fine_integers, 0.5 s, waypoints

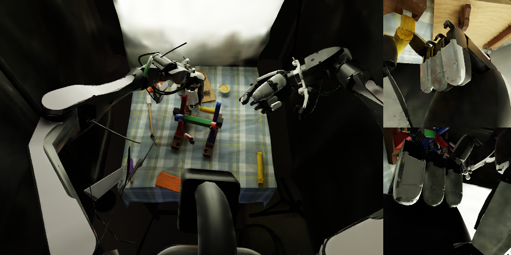R 387 -123 230, -20 89 40, -24 -44 86, 30, tips 44 100 68, 46 44 73, 24 75 6, 38 73 -9, 50 73 -26. L 486 15 39, -48 -65 -59, 86 -23 -45, 16, tips 39 -93 70, 39 -50 72, 23 -73 11, 38 -73 -4, 48 -73 -18. Camera -12 25 755, 50 1 -86, 3 -100 1
38733,-12307,22971,-4605,16010,25430,2957,4448,10026,6765,4595,4432,7304,2389,7546,556,3817,7286,-876,4965,7268,-2598,48614,1477,3893,19400,18407,-13308,1593,3862,-9282,7033,3893,-4965,7245,2292,-7270,1126,3816,-7255,-353,4759,-7308,-1830

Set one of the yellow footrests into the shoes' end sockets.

38721,-12278,22996,-4614,16003,25436,3548,4448,10000,6761,4594,4498,7285,2389,7546,555,3816,7286,-878,4962,7267,-2602,48678,1467,2951,19293,18396,-13267,0,3860,-9296,7037,3893,-4886,7277,2297,-7271,1133,3818,-7256,-351,4759,-7308,-1830
